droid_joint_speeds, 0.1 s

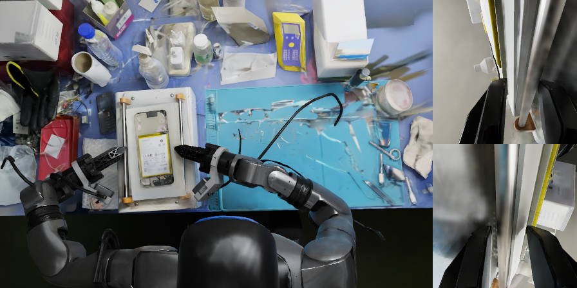R joints -32 -17 47 -17 -65 -14 31, 216 123 112, 32 89 -32, 0 34 94, 22. L joints -2 84 -4 30 89 -64 76, 218 258 117, 51 -81 -28, -1 32 -95, 21. Camera 145 -12 847, 11 8 -99, -3 -100 -8

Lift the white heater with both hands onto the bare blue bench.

[0.22, -0.34, -0.15, -0.42, 0.14, -0.06, 0.08, 0.73, 0.31, 0.11, 0.03, 0.22, 0.07, 0.10, 0.30, 0.77]
